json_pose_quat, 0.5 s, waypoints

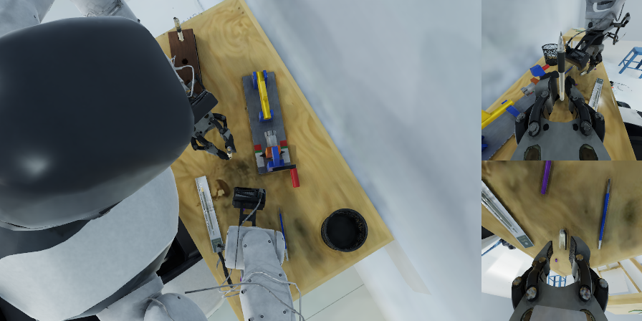R 188 -187 22, 2 5 -100, 82 -57 -1, 31. L 245 3 115, 26 -97 -1, -97 -26 0, 10. Camera 155 -197 1359, 8 14 -99, 86 -51 0
{"right": {"position": [0.188, -0.187, 0.022], "rotation": [0.017, -0.885, -0.464, -0.023], "gripper": 0.031}, "left": {"position": [0.245, 0.003, 0.115], "rotation": [0.428, 0.562, -0.434, 0.559], "gripper": 0.010}}

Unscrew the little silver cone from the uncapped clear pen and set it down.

{"right": {"position": [0.219, -0.092, 0.190], "rotation": [0.013, -0.886, -0.463, -0.016], "gripper": 0.032}, "left": {"position": [0.245, 0.003, 0.116], "gripper": 0.000}}
